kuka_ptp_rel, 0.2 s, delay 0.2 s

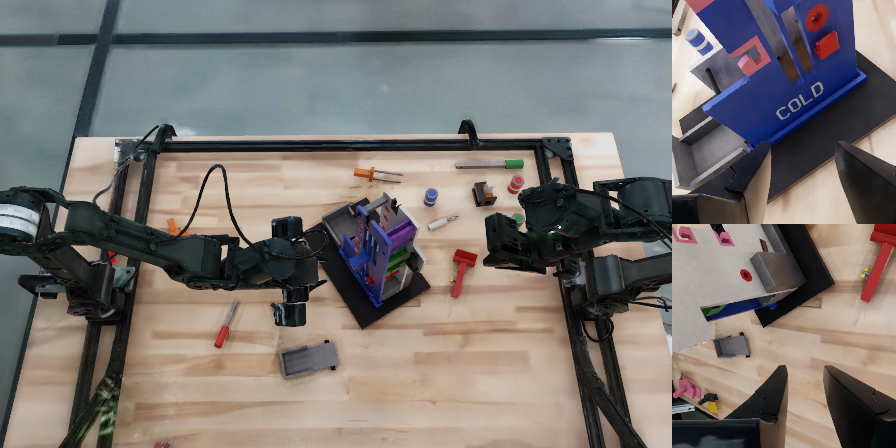R joints -3 49 52 -58 -1 89, 9 -236 219, 2 58 -82, -3 -82 -58, 19. L joints -1 92 43 7 -16 12, 40 50 105, 26 -72 -64, -94 -4 -33, 34. Camera -310 11 1041, 43 1 -90, 0 -100 -1

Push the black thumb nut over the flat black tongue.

R: GRIP(19.6)
L: PTP_REL {A1 1.48, A2 -0.59, A3 0.28, A4 -3.83, A5 3.17, A6 3.45}
L: GRIP(33.8)
